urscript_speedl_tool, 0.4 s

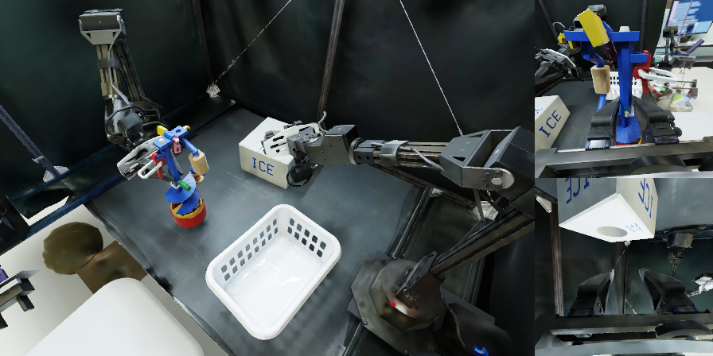R 26 441 594, -34 44 83, -91 7 -40, 46. L -223 449 430, 80 7 -59, -59 0 -80, 18. Camera 654, 0 73 68, 100 0 0

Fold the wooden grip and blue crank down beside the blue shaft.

speedl(in_tool([0.000, 0.000, 0.000, 0.00, 0.00, 0.00]), a=5) # right
rq_move(59) # right
speedl(in_tool([0.140, 0.006, 0.052, -0.08, 0.00, 0.00]), a=5) # left
rq_move(255) # left
